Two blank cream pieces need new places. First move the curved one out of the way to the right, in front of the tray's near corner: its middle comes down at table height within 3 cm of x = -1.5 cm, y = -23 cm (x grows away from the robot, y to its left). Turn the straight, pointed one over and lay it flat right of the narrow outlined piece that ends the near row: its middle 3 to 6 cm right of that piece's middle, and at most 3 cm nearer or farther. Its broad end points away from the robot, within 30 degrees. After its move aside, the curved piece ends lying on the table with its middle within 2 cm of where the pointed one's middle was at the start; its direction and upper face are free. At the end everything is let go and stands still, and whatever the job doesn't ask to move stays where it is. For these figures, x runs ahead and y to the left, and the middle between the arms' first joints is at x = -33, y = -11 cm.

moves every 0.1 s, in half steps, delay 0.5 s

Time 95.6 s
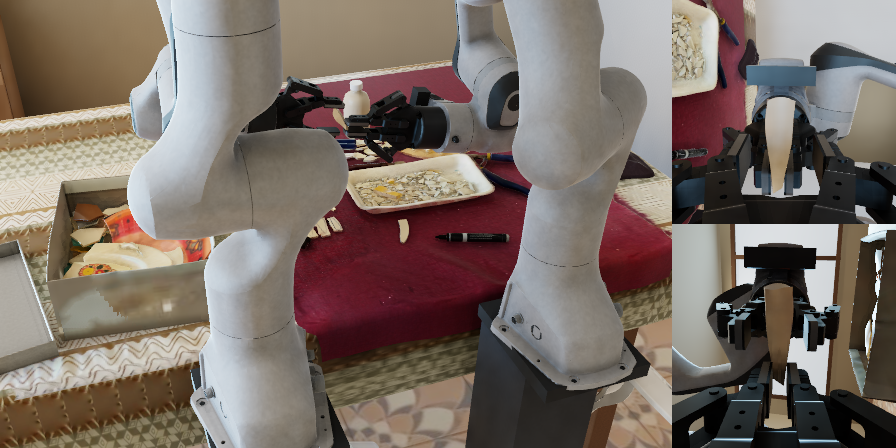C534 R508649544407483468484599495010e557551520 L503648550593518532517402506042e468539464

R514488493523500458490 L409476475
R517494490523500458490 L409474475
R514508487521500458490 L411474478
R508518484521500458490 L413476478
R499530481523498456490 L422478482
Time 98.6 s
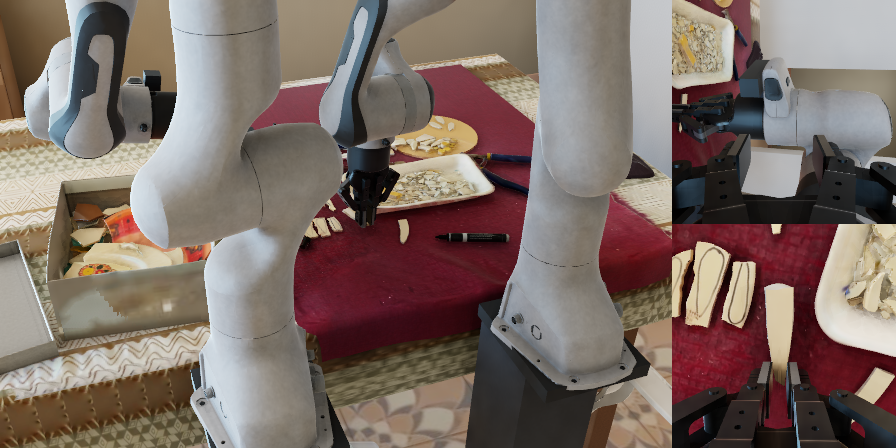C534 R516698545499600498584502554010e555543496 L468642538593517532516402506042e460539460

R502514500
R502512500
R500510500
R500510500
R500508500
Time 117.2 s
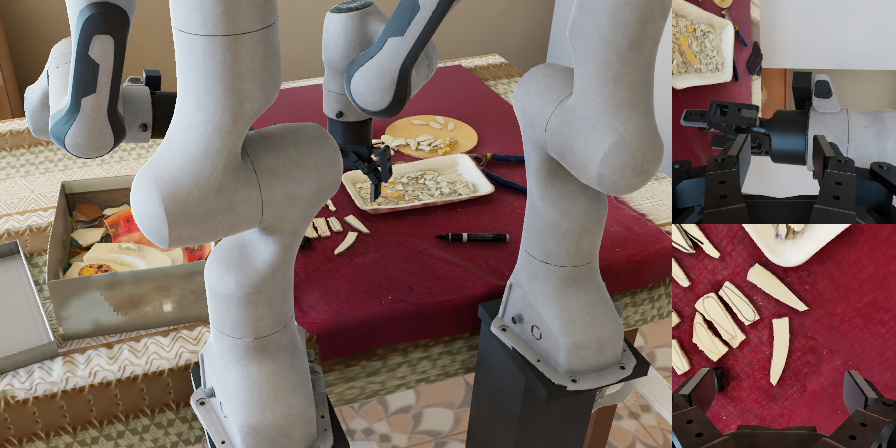C534 R508681539500600500593500463085e580538498 L468642538593518532517402506042e460539460

hold
hold
hold
hold
hold
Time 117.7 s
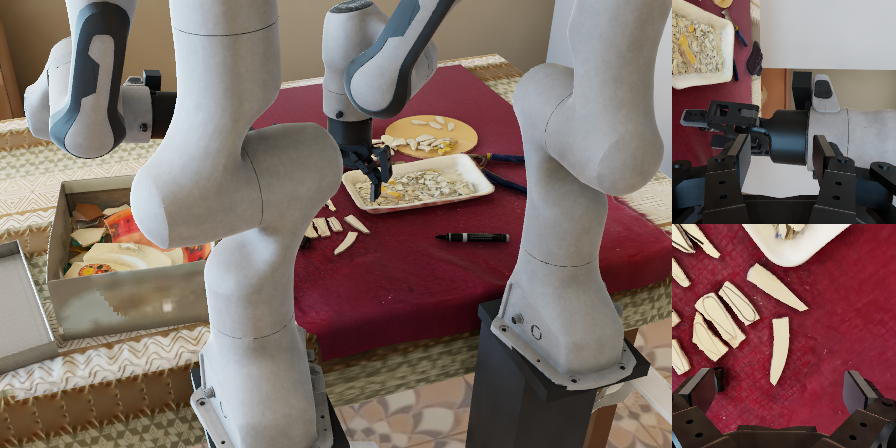C534 R508681539500600500593500463085e580538498 L468642538593518532517402506042e460539460

done
